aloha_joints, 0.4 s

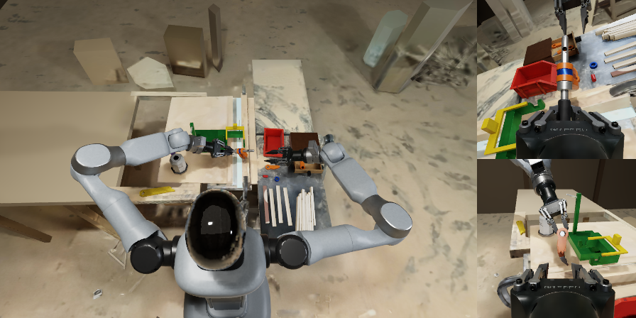R joints -142 -13 94 97 69 2 -57, 459 -199 179, 21 89 -41, 98 -22 3, 39. L joints 130 50 -75 -99 -67 -6 26, 513 -37 139, 18 -78 -60, -93 7 -37, 21. Camera -161 -40 1215, 51 -2 -86, -2 -100 2
[2.266, 0.876, -1.307, -1.722, -1.175, -0.099, 0.446, 0.20, -2.480, -0.224, 1.639, 1.690, 1.201, 0.027, -0.999, 0.38]

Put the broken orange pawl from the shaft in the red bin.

[2.266, 0.876, -1.307, -1.722, -1.175, -0.099, 0.446, 0.00, -2.601, -0.253, 1.635, 1.741, 1.418, 0.248, -0.847, 0.39]
